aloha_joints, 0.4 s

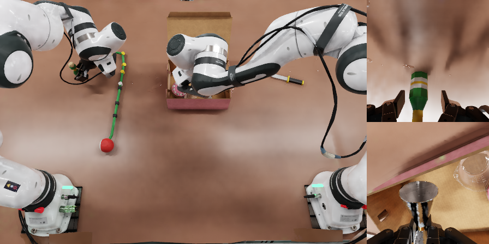R joints 20 42 41 -96 -47 104 -77, 421 -94 81, 12 -40 -91, 41 85 -32, 20. L joints -20 29 -1 -119 48 118 33, 511 496 44, -3 69 -72, -100 -1 2, 60. Camera -121 20 1020, 37 1 -93, -1 -100 -1
[-0.353, 0.511, -0.017, -2.078, 0.830, 2.059, 0.577, 0.67, 0.347, 0.740, 0.714, -1.674, -0.821, 1.819, -1.342, 0.23]

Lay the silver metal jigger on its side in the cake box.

[-0.360, 0.560, 0.004, -2.060, 0.873, 2.075, 0.534, 0.62, 0.362, 0.810, 0.681, -1.684, -0.871, 1.905, -1.278, 0.00]
